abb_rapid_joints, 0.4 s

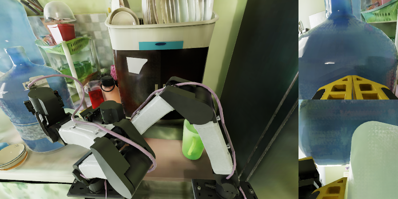R joints 75 116 66 49 7 90, 170 322 215, 38 92 -2, 0 -2 -100, 9. L joints 63 35 21 25 18 -2, 176 460 323, 70 69 18, 70 -71 -2, 0. Camera -259 1 559, 85 8 -52, 7 -100 -3
T_ROB_R: MoveAbsJ [75.2,116.3,66.0,49.2,7.5,89.6], vmax, fine, tool0;
T_ROB_R: g_MoveTo 8.5;
T_ROB_L: MoveAbsJ [62.6,35.3,20.8,25.3,17.9,-2.1], vmax, fine, tool0;
T_ROB_L: g_MoveTo 0.0;

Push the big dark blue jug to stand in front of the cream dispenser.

T_ROB_R: MoveAbsJ [74.7,116.1,65.8,49.2,6.4,89.6], vmax, fine, tool0;
T_ROB_R: g_MoveTo 0.0;
T_ROB_L: MoveAbsJ [61.7,34.8,20.2,24.9,16.3,-2.2], vmax, fine, tool0;
